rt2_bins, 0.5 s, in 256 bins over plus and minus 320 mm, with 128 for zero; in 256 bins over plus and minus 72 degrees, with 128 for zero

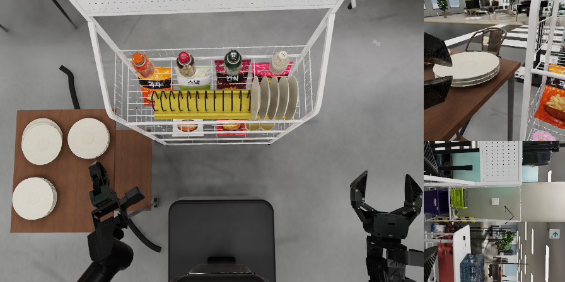R 319 -410 365, 100 -10 -1, -10 -100 0, 94. L 335 437 56, 79 39 -47, -42 -22 -88, 14. Camera 313 -10 1097, 10 3 -99, -1 -100 -4

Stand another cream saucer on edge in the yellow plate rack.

0 128 128 128 128 128 128 0 139 135 118 123 137 120 215
